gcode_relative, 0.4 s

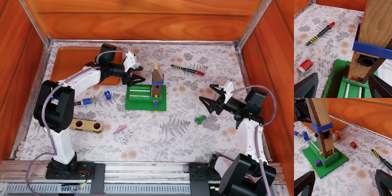R 288 -266 212, 65 72 -25, 74 -67 0, 77. L 402 10 175, 14 -90 -42, -98 -19 7, 59. Camera -146 5 957, 48 -2 -88, 0 -100 3

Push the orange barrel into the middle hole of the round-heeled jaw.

T1 G91 G1 X0.0 Y0.0 Z0.0 A0.0 B0.0 C0.0 S77.6
T2 G91 G1 X22.2 Y27.3 Z-14.4 A9.4 B4.0 C12.8 S58.0
